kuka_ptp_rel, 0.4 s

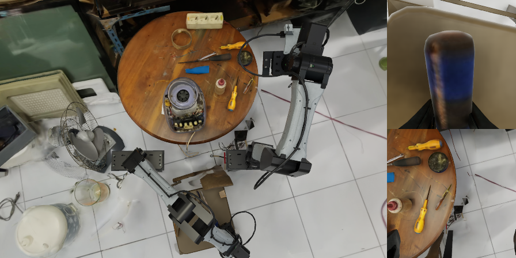R joints -12 77 98 -83 -6 -11, 279 -270 303, 47 2 -88, 2 -100 -1, 98. L joints -132 157 105 -39 0 23, -301 -110 -182, 1 2 -100, -43 90 1, 28. Camera -89 2 1104, 19 0 -98, -1 -100 0

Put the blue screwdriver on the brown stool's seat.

L: PTP_REL {A1 0.11, A2 1.22, A3 0.10, A4 1.30, A5 0.36, A6 0.10}
L: GRIP(13.7)
